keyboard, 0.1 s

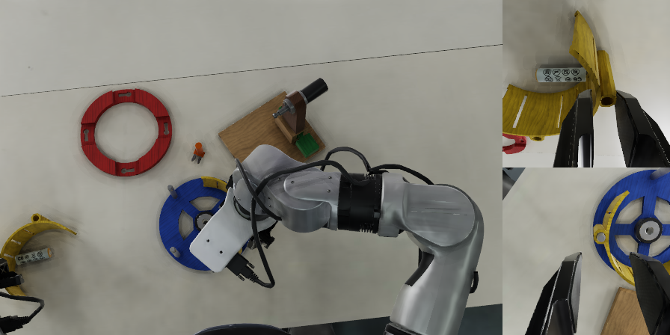R -13 818 127, -17 96 -20, -77 0 64, 33. L -354 868 83, -6 96 26, -98 0 -21, 15. Camera 919, 0 97 26, 100 0 0

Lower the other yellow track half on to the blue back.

L> r6 w2 x15
